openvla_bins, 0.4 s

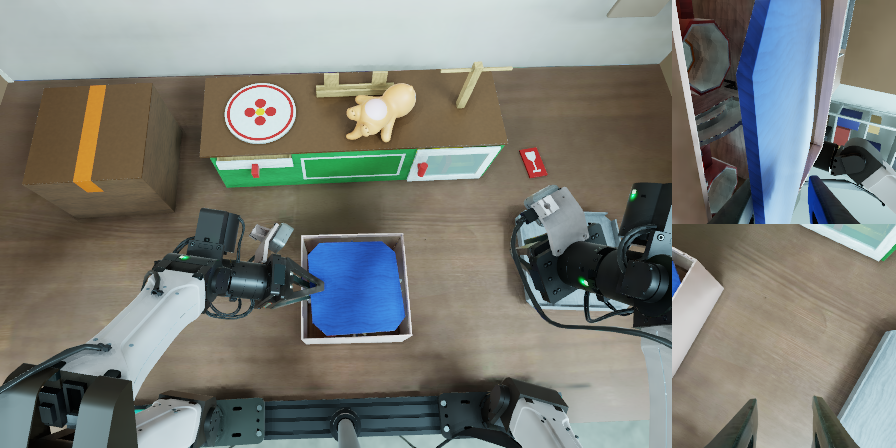R 275 39 585, -25 -11 96, 88 -45 18, 23. L -38 107 676, 90 17 40, 44 -38 -81, 23. Camera 791, 0 -35 -94

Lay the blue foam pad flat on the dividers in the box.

128 128 128 128 128 128 63 122 128 127 128 90 142 65
